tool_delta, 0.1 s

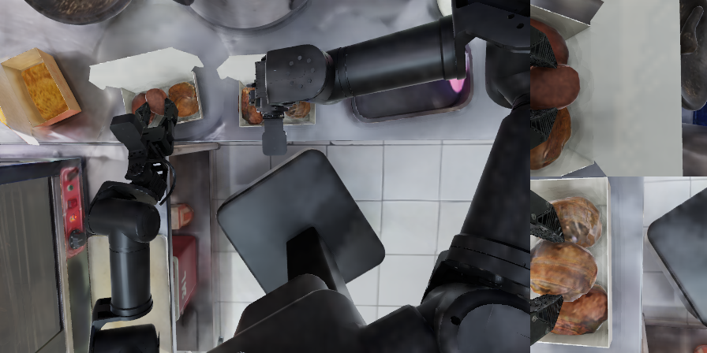R -17 818 93, 0 100 1, -100 0 -3, 57. L -317 819 91, -14 66 74, 98 0 19, 40. Camera 875, -5 99 -12, 100 5 0

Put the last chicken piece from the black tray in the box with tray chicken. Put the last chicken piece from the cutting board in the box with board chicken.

R503500507500500499494 L492501503500499500494
